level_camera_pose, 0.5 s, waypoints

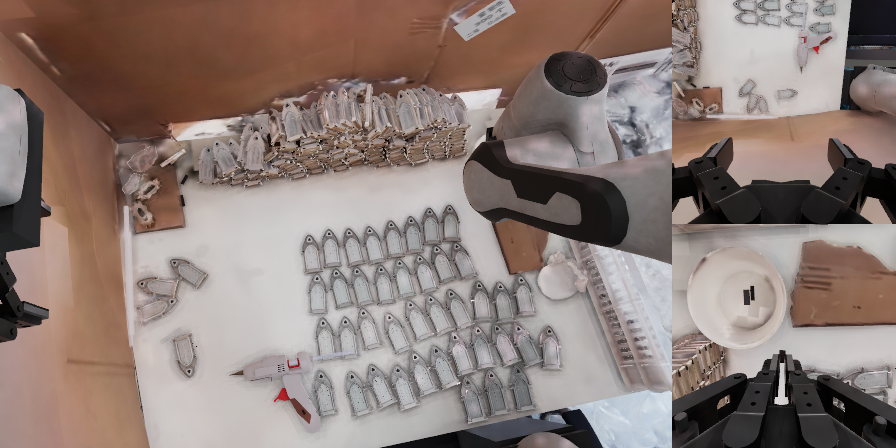R 278 785 354, 2 100 6, 16 6 -99, 5. L -253 390 98, -1 100 -4, 19 -4 -98, 85. Camera 901, 0 95 32, 100 0 0
R570696339502600506516506401005 L437597274499600496519496402085

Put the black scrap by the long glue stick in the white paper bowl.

R581705357507600505518503402000
